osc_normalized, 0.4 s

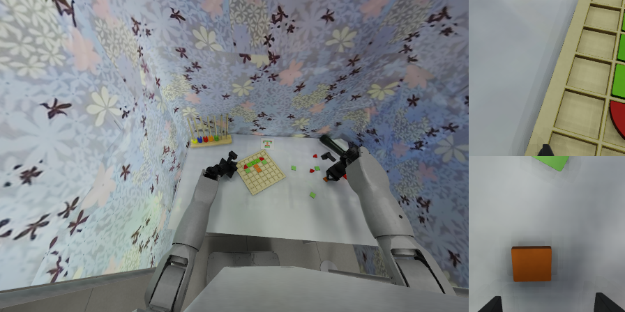R 521 -466 45, 1 -2 -100, 53 -85 2, 49. L 614 51 19, 60 -59 -55, -71 -71 -1, 0. Base. Camera 162 61 824, 53 0 -85, -1 -100 0

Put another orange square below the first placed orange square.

[0.000, 0.057, -0.047, 0.023, 0.000, -0.005, -0.10, -0.001, -0.004, 0.000, 0.000, 0.000, 0.000, 1.00, 0.000, 0.000, 0.000]
